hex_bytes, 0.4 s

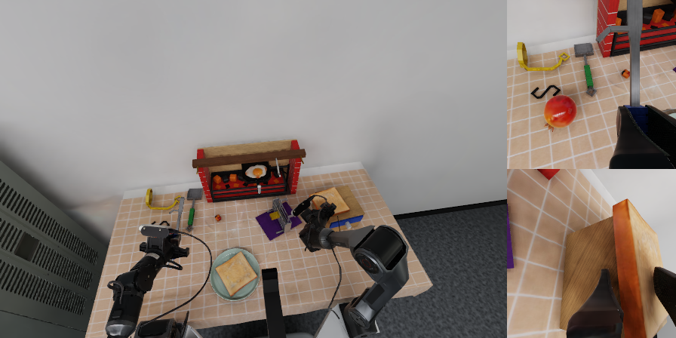R 243 828 495, 40 48 78, 59 -79 19, 46. L -274 726 337, 10 62 78, 99 1 -14, 18. Camera 939, -2 76 65, 100 3 0

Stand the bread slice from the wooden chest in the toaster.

7FF806818800800800864800800800800800800FFF
